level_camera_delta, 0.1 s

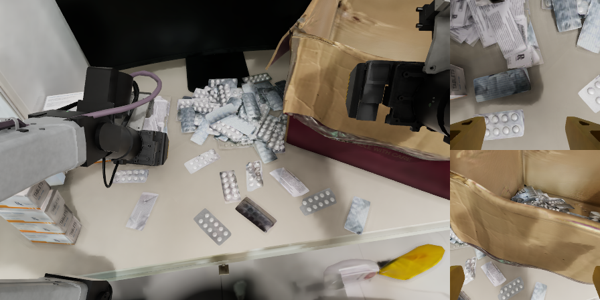R 210 264 300, 10 55 83, 99 1 -12, 94. L -190 483 405, 2 81 58, 99 6 -11, 60. Camera 573, -4 78 63, 100 5 0

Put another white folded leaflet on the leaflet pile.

R500500500 L500509462497508499501
